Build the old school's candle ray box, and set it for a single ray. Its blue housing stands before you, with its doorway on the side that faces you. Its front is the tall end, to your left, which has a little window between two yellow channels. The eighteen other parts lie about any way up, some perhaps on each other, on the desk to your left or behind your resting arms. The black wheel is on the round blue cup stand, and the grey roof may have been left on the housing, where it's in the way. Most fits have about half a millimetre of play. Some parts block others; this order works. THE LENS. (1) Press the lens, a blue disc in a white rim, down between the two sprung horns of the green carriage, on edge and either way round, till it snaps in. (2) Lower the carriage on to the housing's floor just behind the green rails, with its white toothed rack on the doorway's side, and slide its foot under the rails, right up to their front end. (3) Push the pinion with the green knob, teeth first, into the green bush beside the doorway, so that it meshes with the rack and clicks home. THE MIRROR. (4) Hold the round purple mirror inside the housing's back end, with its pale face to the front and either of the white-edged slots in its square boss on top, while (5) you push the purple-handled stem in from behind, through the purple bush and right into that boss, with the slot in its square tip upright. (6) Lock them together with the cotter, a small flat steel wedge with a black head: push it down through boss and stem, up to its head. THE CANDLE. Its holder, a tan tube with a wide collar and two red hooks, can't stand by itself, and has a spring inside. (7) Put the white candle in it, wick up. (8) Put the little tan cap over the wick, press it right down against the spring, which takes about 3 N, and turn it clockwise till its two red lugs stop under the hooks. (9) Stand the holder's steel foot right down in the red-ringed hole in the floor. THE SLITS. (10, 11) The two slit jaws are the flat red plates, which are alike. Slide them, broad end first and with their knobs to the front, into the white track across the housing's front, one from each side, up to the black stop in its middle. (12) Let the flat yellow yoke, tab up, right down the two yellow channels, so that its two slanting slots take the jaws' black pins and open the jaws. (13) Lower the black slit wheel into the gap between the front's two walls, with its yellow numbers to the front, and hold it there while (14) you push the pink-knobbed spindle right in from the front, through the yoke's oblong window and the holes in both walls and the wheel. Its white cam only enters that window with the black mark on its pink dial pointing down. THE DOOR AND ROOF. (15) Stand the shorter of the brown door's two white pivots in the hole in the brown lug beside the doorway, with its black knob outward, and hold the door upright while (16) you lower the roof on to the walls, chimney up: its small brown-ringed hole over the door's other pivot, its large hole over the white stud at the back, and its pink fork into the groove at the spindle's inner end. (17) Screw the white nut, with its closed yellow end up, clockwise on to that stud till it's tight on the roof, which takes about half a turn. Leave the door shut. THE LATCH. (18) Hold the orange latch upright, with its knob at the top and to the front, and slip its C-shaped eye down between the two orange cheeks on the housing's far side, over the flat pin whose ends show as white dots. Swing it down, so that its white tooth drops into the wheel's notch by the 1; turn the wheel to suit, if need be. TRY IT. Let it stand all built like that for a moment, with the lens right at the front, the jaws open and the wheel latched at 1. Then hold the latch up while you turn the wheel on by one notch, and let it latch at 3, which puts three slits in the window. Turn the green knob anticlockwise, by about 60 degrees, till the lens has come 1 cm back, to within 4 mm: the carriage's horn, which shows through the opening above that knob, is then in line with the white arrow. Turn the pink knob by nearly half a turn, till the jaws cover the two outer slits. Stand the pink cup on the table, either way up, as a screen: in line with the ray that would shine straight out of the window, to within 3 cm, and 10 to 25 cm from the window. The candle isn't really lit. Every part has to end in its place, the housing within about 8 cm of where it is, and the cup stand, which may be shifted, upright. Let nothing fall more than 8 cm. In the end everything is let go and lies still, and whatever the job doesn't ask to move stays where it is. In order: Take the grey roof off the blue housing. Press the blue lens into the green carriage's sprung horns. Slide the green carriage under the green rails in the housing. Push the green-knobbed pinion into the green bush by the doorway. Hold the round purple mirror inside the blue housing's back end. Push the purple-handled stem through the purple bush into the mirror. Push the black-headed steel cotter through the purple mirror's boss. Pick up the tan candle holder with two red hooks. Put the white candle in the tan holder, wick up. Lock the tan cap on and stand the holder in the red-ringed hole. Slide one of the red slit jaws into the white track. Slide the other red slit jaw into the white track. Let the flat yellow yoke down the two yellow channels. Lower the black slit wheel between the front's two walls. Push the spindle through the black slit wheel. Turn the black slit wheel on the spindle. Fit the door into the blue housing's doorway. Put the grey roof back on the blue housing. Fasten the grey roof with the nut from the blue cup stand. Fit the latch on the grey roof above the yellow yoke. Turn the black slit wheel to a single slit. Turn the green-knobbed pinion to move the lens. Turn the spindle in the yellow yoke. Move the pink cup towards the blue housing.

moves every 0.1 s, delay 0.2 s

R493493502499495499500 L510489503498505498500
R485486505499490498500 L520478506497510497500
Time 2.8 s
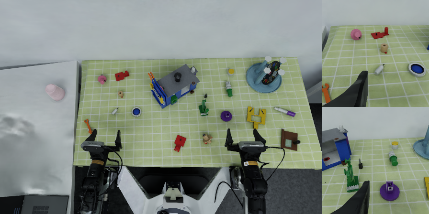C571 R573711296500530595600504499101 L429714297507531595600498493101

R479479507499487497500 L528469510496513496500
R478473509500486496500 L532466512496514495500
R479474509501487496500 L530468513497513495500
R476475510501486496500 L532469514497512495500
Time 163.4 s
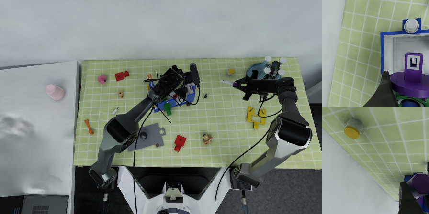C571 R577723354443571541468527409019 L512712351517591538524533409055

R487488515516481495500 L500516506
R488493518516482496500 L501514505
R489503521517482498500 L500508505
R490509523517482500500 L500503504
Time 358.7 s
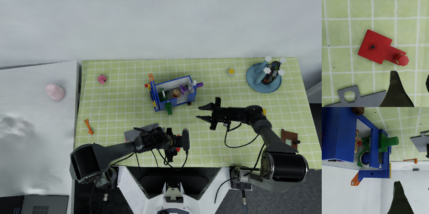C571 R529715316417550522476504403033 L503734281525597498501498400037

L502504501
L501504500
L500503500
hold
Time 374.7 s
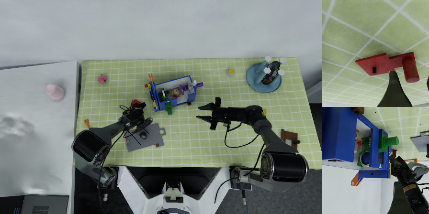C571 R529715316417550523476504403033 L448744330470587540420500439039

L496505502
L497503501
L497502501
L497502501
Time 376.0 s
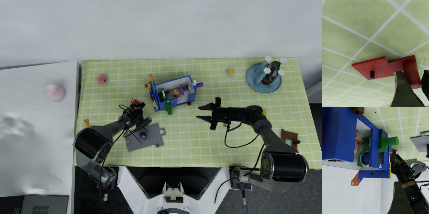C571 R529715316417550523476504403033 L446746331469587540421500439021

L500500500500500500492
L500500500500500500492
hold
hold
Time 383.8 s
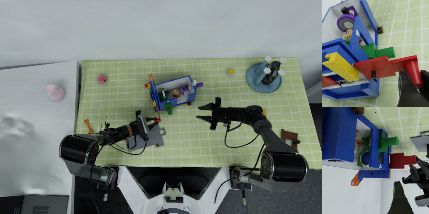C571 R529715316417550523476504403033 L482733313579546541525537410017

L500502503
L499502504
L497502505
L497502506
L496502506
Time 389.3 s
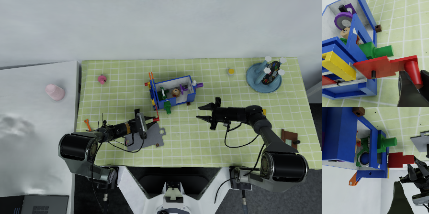C571 R529715316417550523476504403033 L480733314580547537521536409017

L498499502
L498498503
L499498503
L500498503
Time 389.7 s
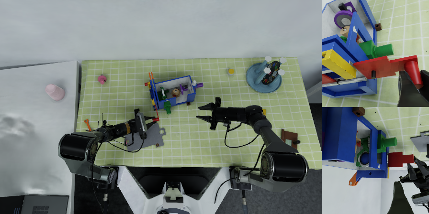C571 R529715316417550523476504403033 L480734315579548538521536409017

L500499502
L500499503
L500498504
L500498504501498501490
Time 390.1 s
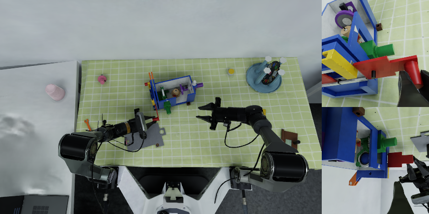C571 R529715316417550523476504403033 L480734315579548538521536409017

L499498505
L498498506
L498498506
L498498507
L498498507
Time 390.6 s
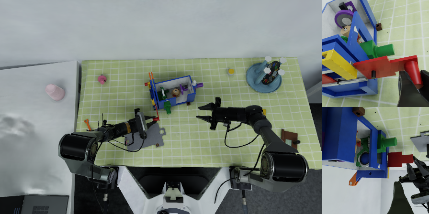C571 R529715316417550523476504403033 L480734315579548537521535409017

L498498506
L498498506
L498498506
L498498506
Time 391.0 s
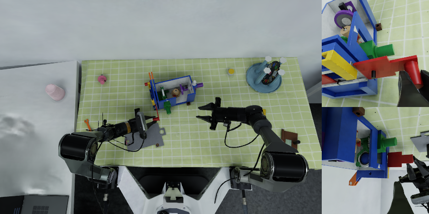C571 R529715316417550523476504403033 L480734315579548537521535409017

L498498506
L498498505
L499498504
L499498503
L499498503
L499499502
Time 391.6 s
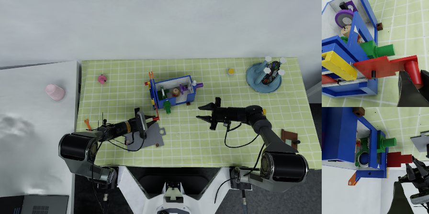C571 R529715316417550523476504403033 L480734316579549538521536409017

L500499501
L500499501
hold
hold
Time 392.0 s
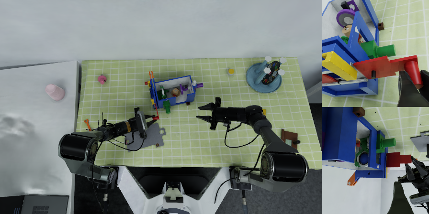C571 R529715316417550523476504403033 L480734316578549538522536409017

hold
L499499499500502500490
hold
L498499498501503499490
L499501495500504499490
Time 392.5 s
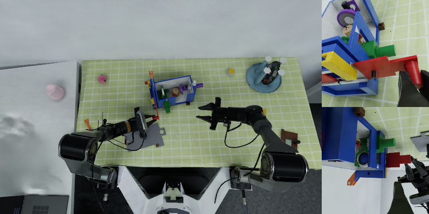C571 R529715316417550523476504403033 L480733317578549539522537410017

L498501495500504498490
L498501495500504498490
L499501495499503498490
L500500496
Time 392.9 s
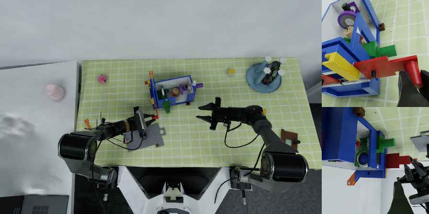C571 R529715316417550523476504403033 L479733317579548537520538409017

L500500496
L500501496
L500501496
L501500496
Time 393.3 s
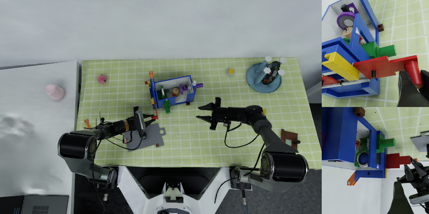C571 R529715316417550523476504403033 L479733317580548536518538409017

L501500497
L501501497
L501501497
L501501498
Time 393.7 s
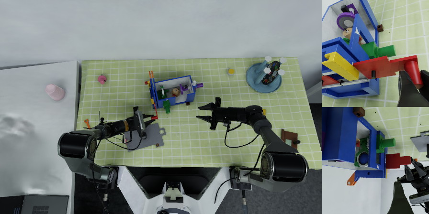C571 R529715316417550523476504403033 L478733317581547536518538409017

L501501498
L501501498
L501501498
hold
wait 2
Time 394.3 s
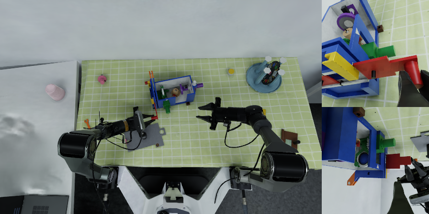C571 R529715316417550523476504403033 L478733317581547536519537409017

L500502499
L500502499
L500502498
L501503497
L500502498
L500502499
hold
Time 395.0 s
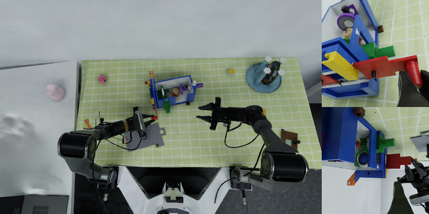C571 R529715316417550523476504403033 L478733316581546536519537409017

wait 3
L501500499
L502500498500502500490
L502500498
L501500499
hold
hold
L499499500
L496499502
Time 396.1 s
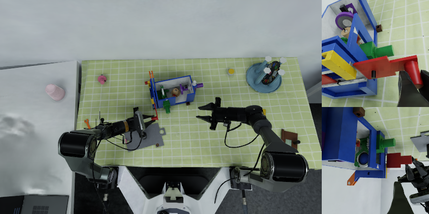C571 R529715316417550523476504403033 L479733316581547535519536409017

L496499503500500500490
L497499504
L498498505
L498498506
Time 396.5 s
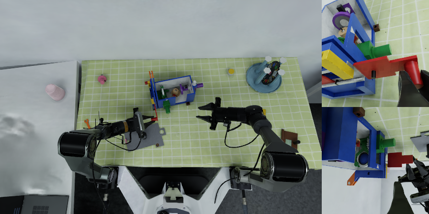C571 R529715316417550523476504403033 L478734315581547534517536408017

L499498506
L500498506
L501497506500498500490
L501497506
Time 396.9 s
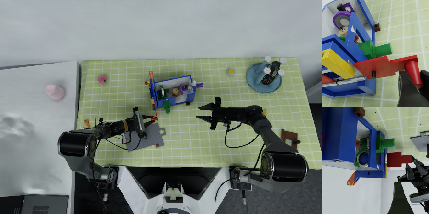C571 R529715316417550523476504403033 L478734316581547534517536408017

L501498506
L501498507
L499498507
L497498508
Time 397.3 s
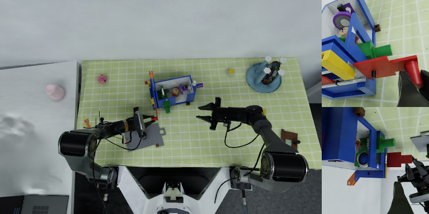C571 R529715316417550523476504403033 L479734316581547534517536408017

L496498508
L496499508
L497499507
L497499506
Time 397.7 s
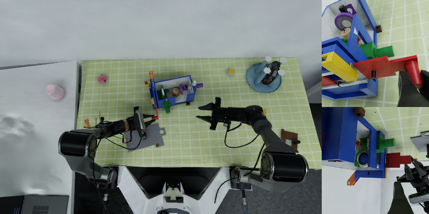C571 R529715316417550523476504403033 L479733317581547534518536408017

L497500505
L497500505
L497500505
L498500504
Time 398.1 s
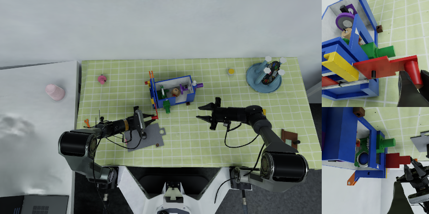C571 R529715316417550523476504403033 L479733317581547534518536408017

L499500502
hold
hold
hold
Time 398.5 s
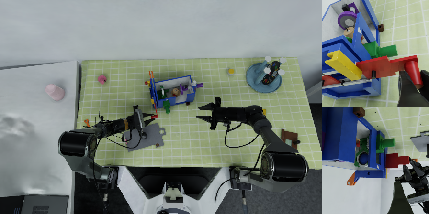C571 R529715316417550523476504403033 L478733318581547535518536409017

L498501505
L497501508
L498501507
L498501507
L498501507
L498500507
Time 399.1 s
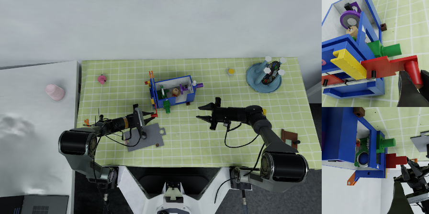C571 R529715316417550523476504403033 L478733320581547535518537409017

L497500507
L497500508
L497501508
L498501505
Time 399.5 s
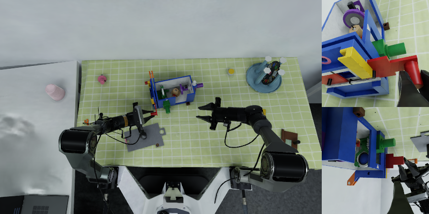C571 R529715316417550523476504403033 L478733322581547535518536409017

L499501503
hold
hold
hold
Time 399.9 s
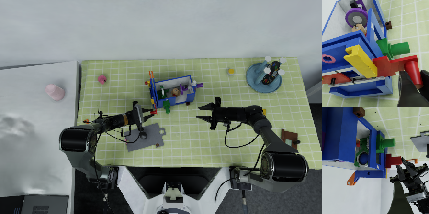C571 R529715316417550523476504403033 L477733324581547535518536409017

hold
L498500504
L498500508
L498500507
L498500507
L498500507
L498500507
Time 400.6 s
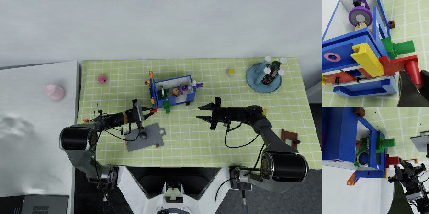C571 R529715316417550523476504403033 L477733326581547535518537409017

L498500507
L497499507
L497499507
L498500504
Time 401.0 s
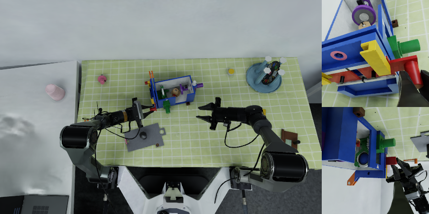C571 R529715316417550523476504403033 L476733328581547535518537409017

L499500502
L499500502
hold
hold
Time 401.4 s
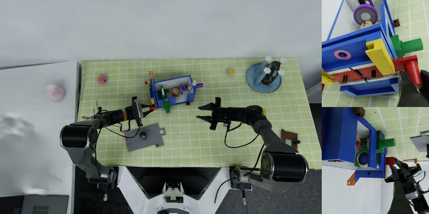C571 R529715316417550523476504403033 L476733329581547535518536409017

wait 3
L499500501500499500514
L499500501500499500509
L500500501500500500505
L502499498
L503499497
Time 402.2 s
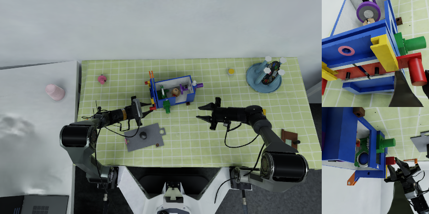C571 R529715316417550523476504403033 L475733330580548536519536409026

L503499497
L500497496
L496496495
L492493493
L489491491
L491492491
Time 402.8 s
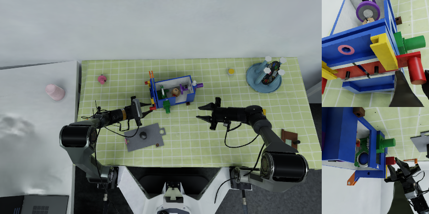C571 R529715316417550523476504403033 L475733330580548535519536409026

L492492492
L494493491
L495494490
L495494489
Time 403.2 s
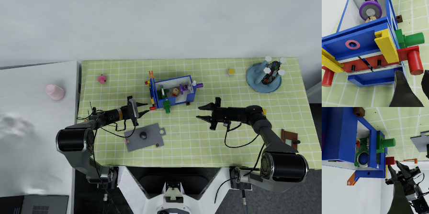C571 R529715316417550523476504403033 L471731329580548536519537409026

L496494489
L496494489
L497495491
L499497492
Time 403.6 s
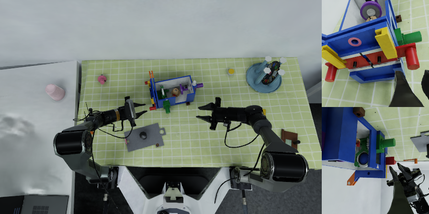C571 R529715316417550523476504403033 L468729328580548536519537409026

L502498493
L502498493
L503498493
L503498493
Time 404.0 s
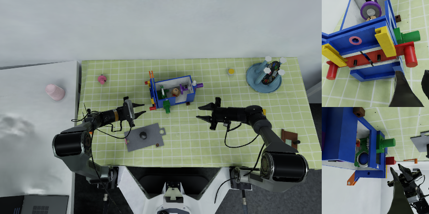C571 R529715316417550523476504403033 L467729328580548536519537409026

L502499495
L501499497
hold
hold
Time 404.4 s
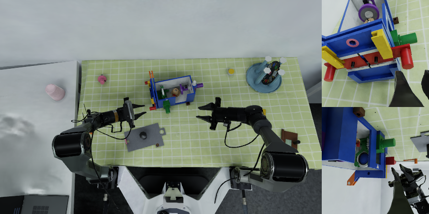C571 R529715316417550523476504403033 L468728326581547535518536409026

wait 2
R505503500502496497500
R510506501505492493500
R517510502508488490500
R521512503509485487500
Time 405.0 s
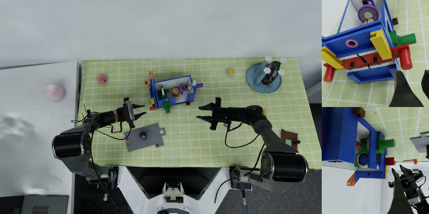C571 R530716316417552522477505403033 L468728326581547535518536409026

R525514503509483486511
R528515502509482486511
R531516502509482486514
R533517502509482485509
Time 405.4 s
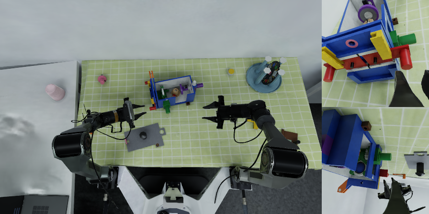C571 R537720317422561515493516401040 L468728326581547535518536409026

R535517502508481485512
R537517502507481485509
R540517502506481485513
R542517501506481485509
